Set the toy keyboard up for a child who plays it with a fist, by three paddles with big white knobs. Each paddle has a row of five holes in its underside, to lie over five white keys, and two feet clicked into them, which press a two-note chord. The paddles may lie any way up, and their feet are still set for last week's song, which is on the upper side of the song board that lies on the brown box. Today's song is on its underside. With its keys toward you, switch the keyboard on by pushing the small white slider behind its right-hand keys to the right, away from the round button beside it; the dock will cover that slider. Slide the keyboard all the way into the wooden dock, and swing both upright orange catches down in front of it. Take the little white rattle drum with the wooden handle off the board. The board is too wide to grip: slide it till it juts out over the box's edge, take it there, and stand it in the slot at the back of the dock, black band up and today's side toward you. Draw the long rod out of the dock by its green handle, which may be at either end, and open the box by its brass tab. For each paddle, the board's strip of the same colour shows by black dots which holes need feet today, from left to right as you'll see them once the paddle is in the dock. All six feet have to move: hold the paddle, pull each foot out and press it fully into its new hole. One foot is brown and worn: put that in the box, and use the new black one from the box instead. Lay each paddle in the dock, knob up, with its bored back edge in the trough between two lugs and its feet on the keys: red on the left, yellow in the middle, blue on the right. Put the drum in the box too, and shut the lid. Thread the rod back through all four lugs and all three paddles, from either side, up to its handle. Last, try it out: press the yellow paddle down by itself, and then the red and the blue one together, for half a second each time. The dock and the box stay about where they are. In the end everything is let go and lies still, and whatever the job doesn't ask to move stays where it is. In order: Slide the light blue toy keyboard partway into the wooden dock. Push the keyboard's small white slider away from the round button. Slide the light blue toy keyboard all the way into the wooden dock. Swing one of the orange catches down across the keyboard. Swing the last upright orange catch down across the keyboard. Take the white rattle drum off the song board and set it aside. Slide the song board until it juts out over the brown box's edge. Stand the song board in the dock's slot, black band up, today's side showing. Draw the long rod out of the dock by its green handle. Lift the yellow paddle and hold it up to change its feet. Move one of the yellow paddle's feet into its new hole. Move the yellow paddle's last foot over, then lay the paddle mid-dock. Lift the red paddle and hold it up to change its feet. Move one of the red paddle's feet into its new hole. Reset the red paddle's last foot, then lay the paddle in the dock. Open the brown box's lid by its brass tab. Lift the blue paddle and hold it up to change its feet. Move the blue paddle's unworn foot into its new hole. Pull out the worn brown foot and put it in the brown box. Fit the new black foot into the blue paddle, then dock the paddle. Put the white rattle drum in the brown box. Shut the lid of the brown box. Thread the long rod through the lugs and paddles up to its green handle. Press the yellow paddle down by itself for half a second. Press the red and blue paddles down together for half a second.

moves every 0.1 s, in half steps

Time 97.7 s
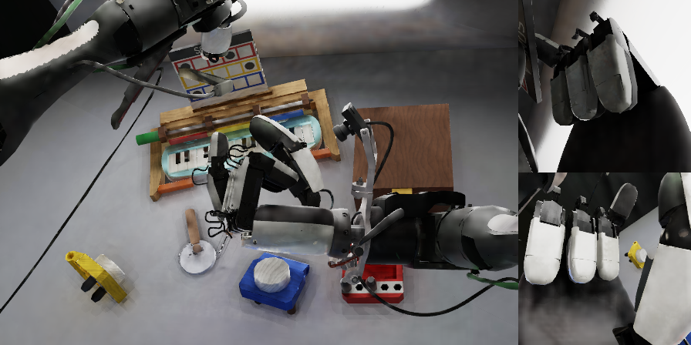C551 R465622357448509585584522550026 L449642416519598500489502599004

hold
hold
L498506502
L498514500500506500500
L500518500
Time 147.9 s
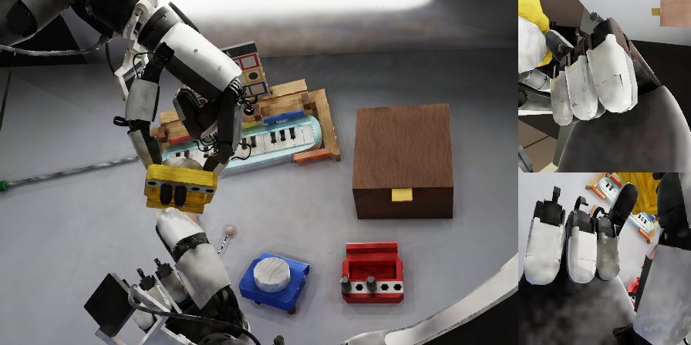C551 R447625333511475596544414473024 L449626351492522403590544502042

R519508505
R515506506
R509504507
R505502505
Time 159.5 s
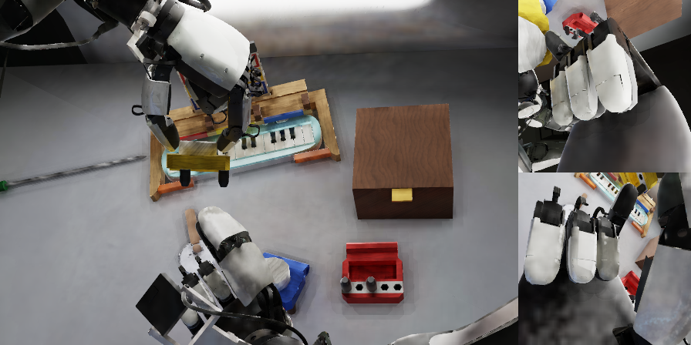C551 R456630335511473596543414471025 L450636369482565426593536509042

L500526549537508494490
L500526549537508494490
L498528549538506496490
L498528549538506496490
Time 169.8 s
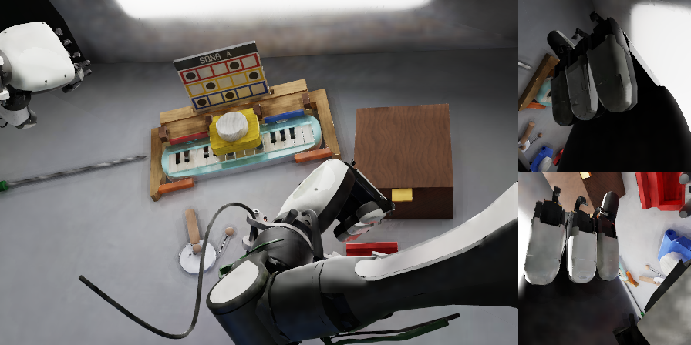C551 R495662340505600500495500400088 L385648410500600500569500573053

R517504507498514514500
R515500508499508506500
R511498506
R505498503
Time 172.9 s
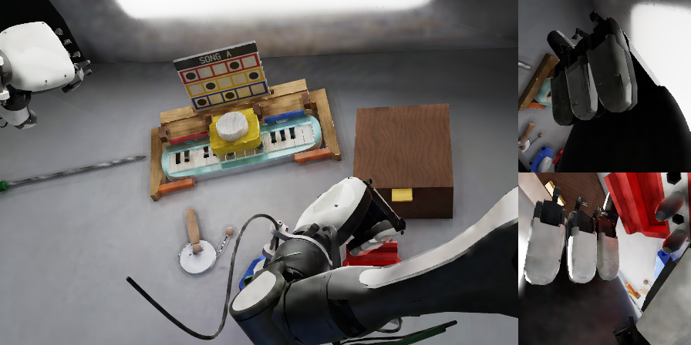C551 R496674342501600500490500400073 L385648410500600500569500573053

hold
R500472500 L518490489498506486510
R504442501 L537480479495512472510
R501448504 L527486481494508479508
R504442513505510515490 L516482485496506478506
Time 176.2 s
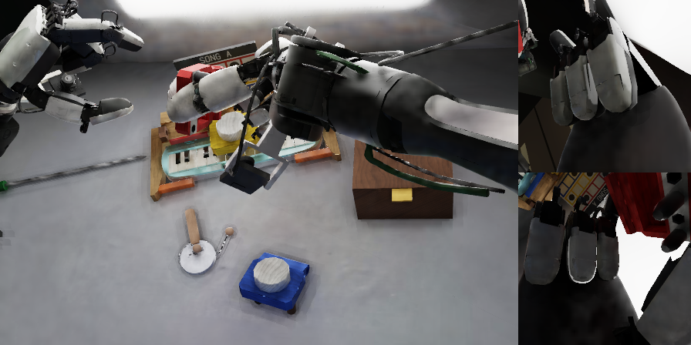C551 R453625373407494537473441424073 L432618384589518457540424551058

R482500511500504510490
R484500513500504510490
R484500515502504510490
R486500513502502510490
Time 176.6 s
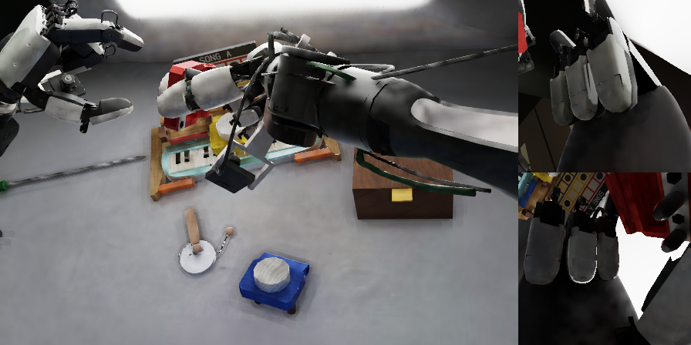C551 R450625376409487540475439424073 L432618384589518457540424551058

R486500511499502508490
R488498510499504508490
R488498510501504508490
R489498508501502508490
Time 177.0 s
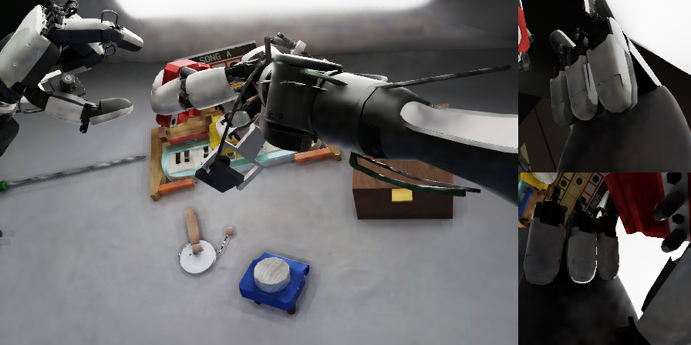C551 R448626377411483542477438425073 L432618384589518457540424551058

R493498505
R499498504
R501496504
R503496504
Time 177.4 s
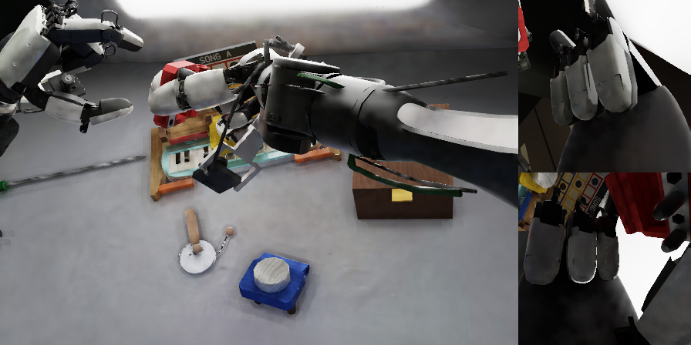C551 R447626378411482542478437425073 L432618384589518457540424551058

R502496502
R500494502
R502496502
R502496502
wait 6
L516504489
L529506481502500502500
L529504479
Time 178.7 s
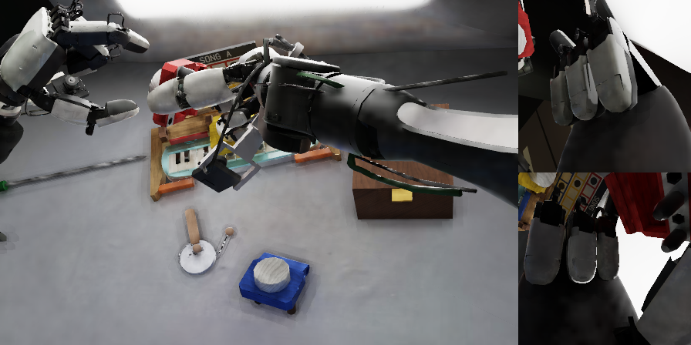C551 R447626378411481542478438425073 L434619383589519459540424551058

L527502481
L524502486
L522502486
L518502489500502498500
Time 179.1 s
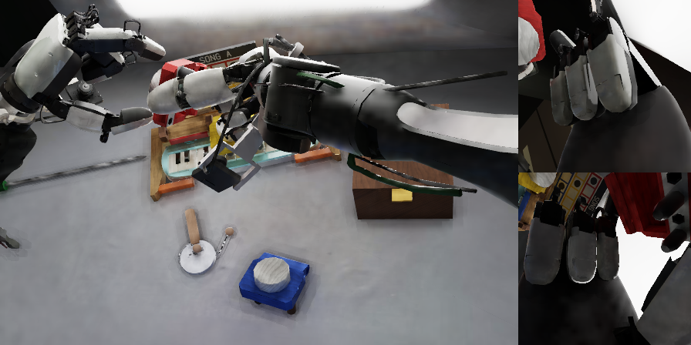C551 R447626378411481542478438425073 L438620380589519458540424551058

L517502491
L517502491
L515502491
L513500492
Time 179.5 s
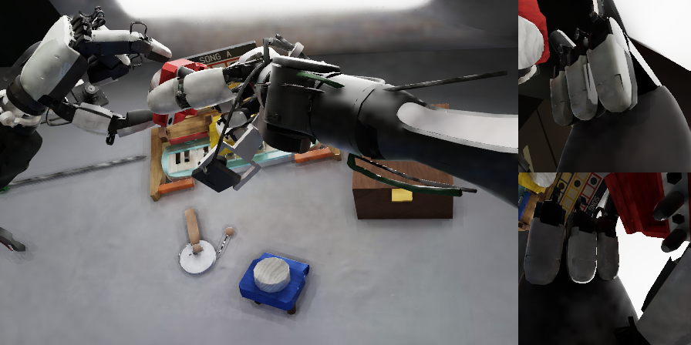C551 R447626378411481542478438425073 L440621379589519458540423551058

L513500492
L509500494500502500460
L505500495500502500460
L502498498500502500460
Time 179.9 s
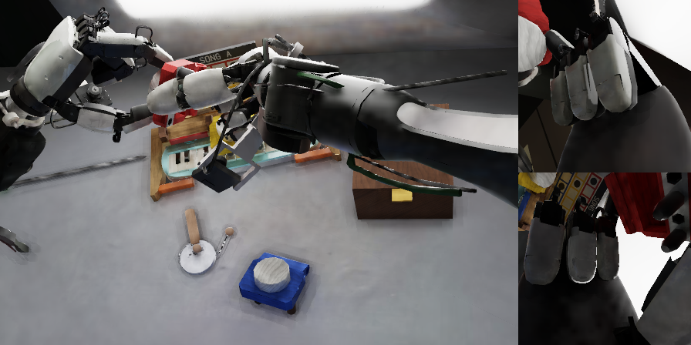C551 R447626378411481542478438425073 L441621379589518458540423550042

L502500498500502500462
L502500498500502500462
L503500495500502500462
L504500497
hold
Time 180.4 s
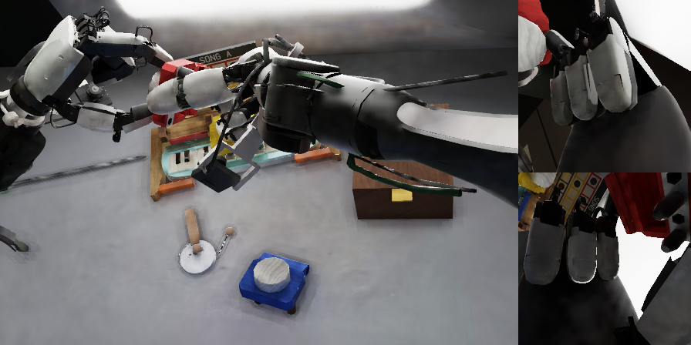C551 R447626378411481542478437425073 L441621379589519458540424550042

hold
hold
R500500500500500498525
R500500500500500498525
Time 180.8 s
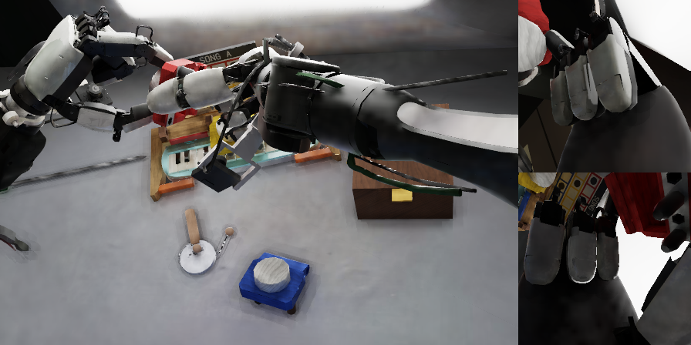C551 R447625378411481542478438425077 L442621378588519457541424550042

R511502496500500500520
R523508492500500498511
R527510489500500498508 L497496505
R527512491500502498506 L496496503
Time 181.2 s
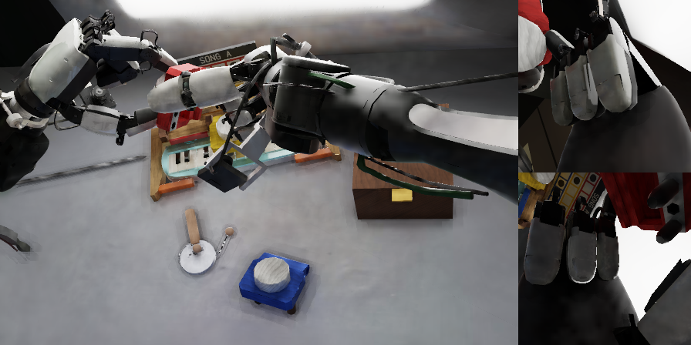C551 R449625377411480542478438425088 L442622378588519456541424550042

R523510492498502498505
R519508491
R519508491
R519510491
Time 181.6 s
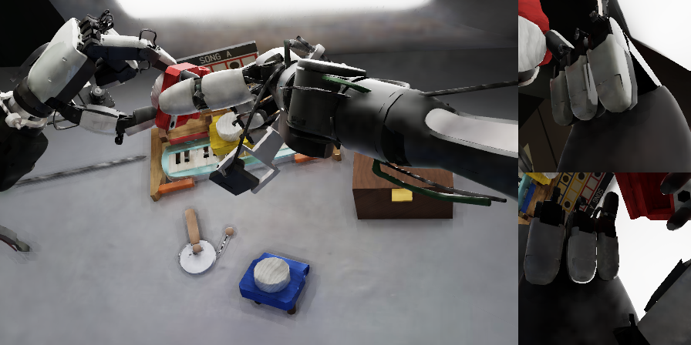C551 R452625376411480542478438425088 L442621378588519457541424550042

R515510493
R510508496
R506508497
R503508495
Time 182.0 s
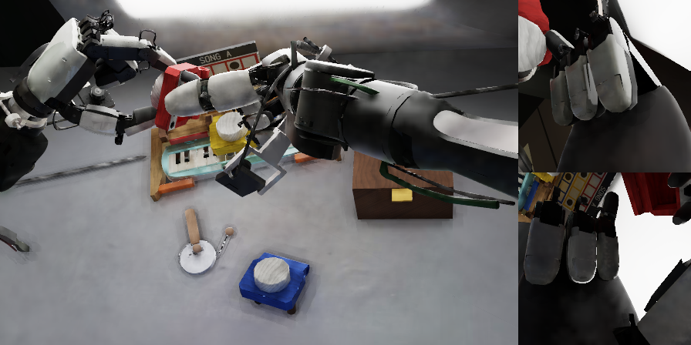C551 R453626376411480542478438425088 L442621378588519457541424550042

R503508495
R504508497
R502506498
hold
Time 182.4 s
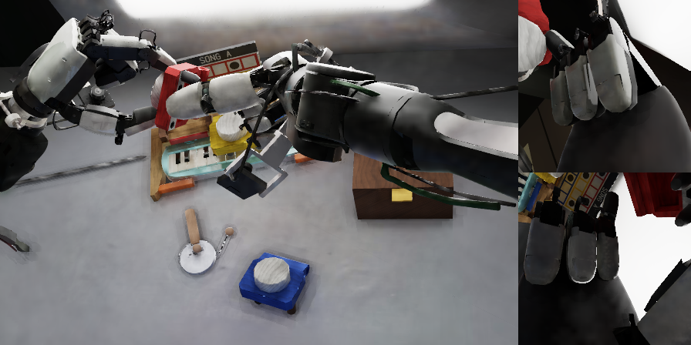C551 R454626375411481542478438425088 L442621378588519457541424550042

hold
hold
hold
R501500494499500506460 L497506507497502505490
R502500489498500511460 L494512511493504507490
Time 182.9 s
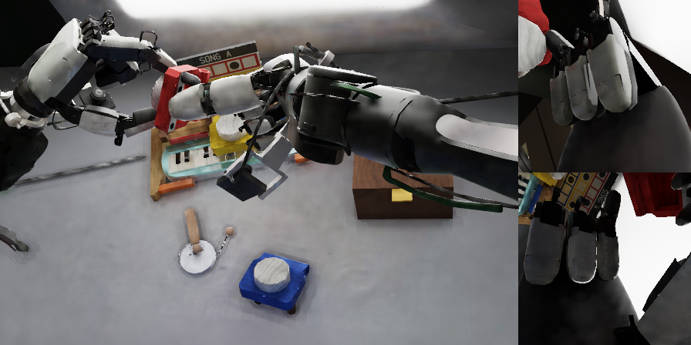C551 R454627375412480543478437426081 L442622377587519455542425551042

R504502487498502511460 L494514515495502509490
R504502489500502510468 L494512515497502509490
R504502487499500508480 L496510513495504509490
R504502487497500509491 L496510513495504509490
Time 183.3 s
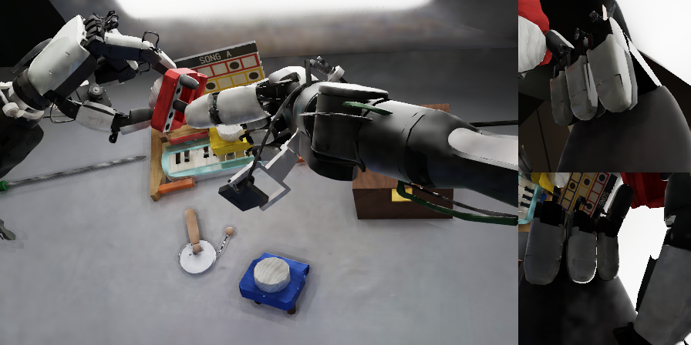C551 R454627372414474544483434427034 L440624380585523452549430553042

R505500491497500509500 L496510513497502509490
R503500493 L498506511
R502500500 L501502506
hold
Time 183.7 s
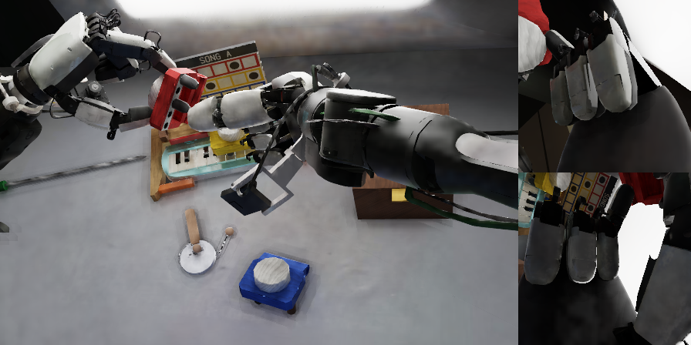C551 R455627371415472544485433427034 L440625381584525451551432553042

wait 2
R487498506
R475496510500500502500
R472496513
R475494508
R481492507
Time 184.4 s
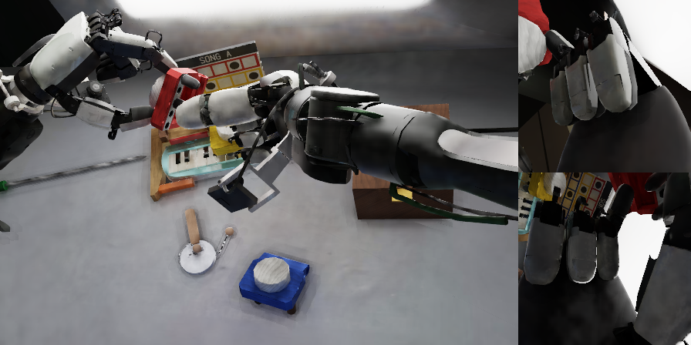C551 R451627372415471544485433427034 L440625381584525451551432553042

R486494511
R486494513
R484494511
R487494506
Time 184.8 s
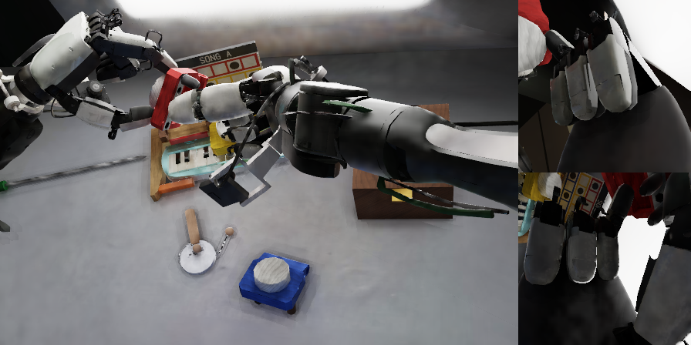C551 R449626374415471544485433427034 L440625381584525451551432553042

R489494506
R489494508500502502500
R493494505500502502468
R494496503500500500468
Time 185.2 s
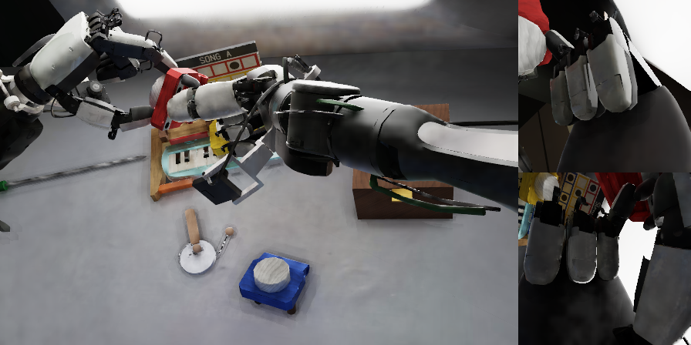C551 R448626375416470545485433428015 L440625381584525451551432553042

R496496503500500500482
R498496502502500502493
R498496502502500502493
R498498502500500500493
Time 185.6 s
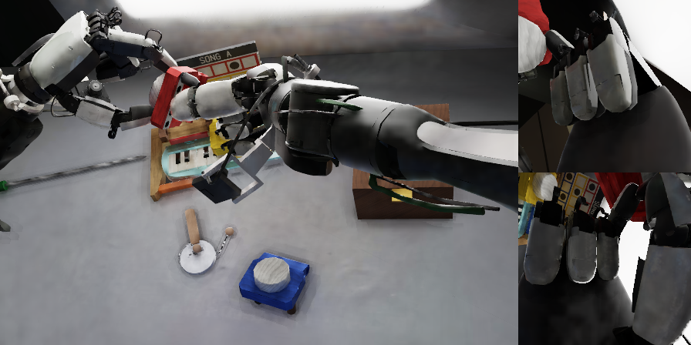C551 R448626375416470545485433427010 L440625382584525451551432553042

hold
hold
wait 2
R511502496
R523506490
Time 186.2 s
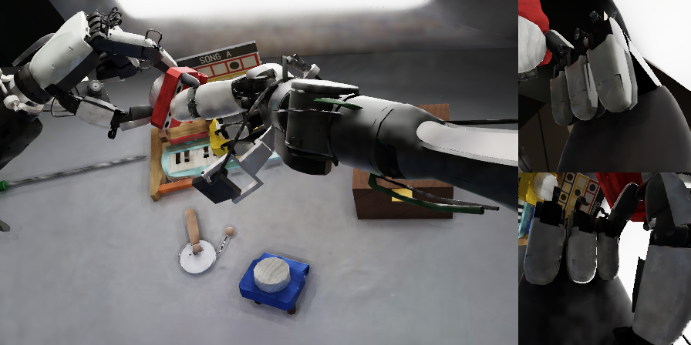C551 R448626375416470544486433427010 L440625381584525451551432553042

R519506491
R523508490
R523510490
R525510492 L497500505
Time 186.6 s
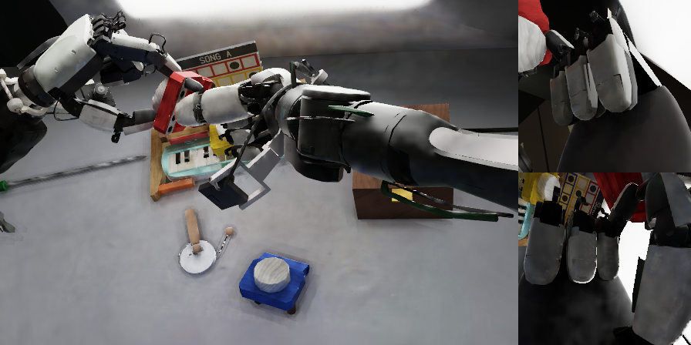C551 R449626373415469543487433427010 L441625380583524449551432552042

R525510494502500500493 L493500507
R525510494504496501493 L493498507
R523510492505494503493
R519508491505494505493 L503500493
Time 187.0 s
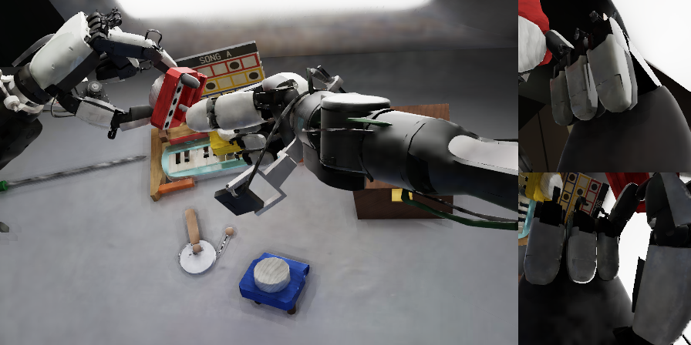C551 R452627372415466541490434425010 L440625382584525452551432553042

R517508495504496501493 L505500495
R514508498 L505500495
R508504501 L504500497
R506504499
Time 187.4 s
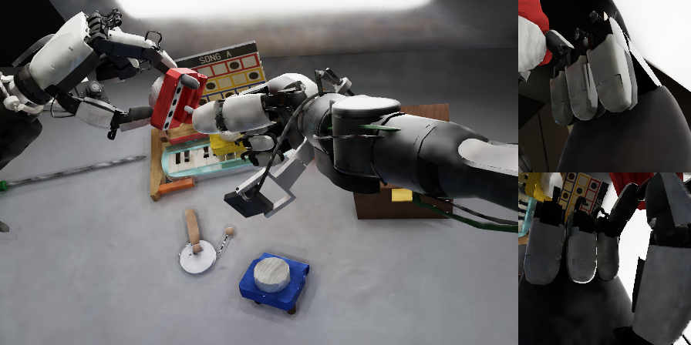C551 R454627371415465538492436424010 L440625382584525451551432553042

R506504499
R504504499
R504502499
hold
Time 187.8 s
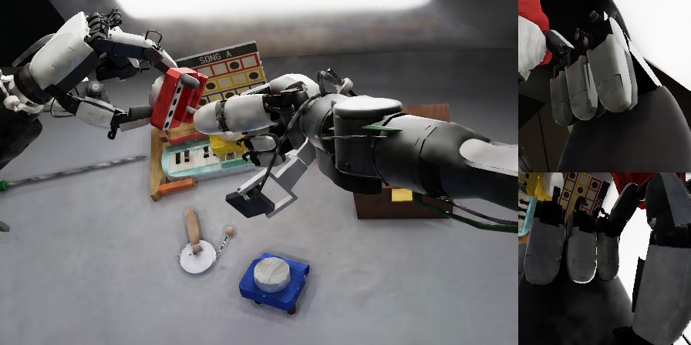C551 R454628371415465539492436424010 L440625382584525451551432553042

hold
hold
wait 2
R488510492497500496493
R479518485495502495493
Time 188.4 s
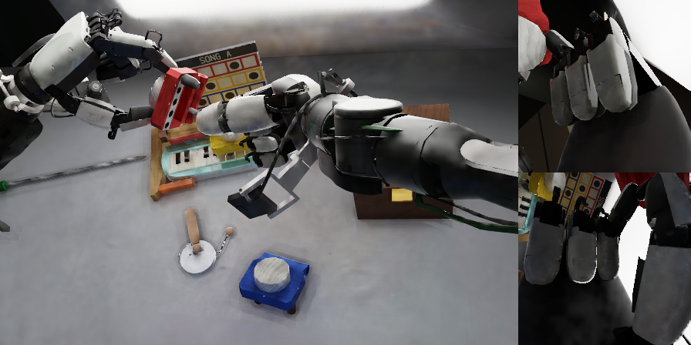C551 R455629371415467540490435424010 L440625382584525451551432553042

R475518482495502497493
R479510485
R480508487498500498493
R480508491495502497493
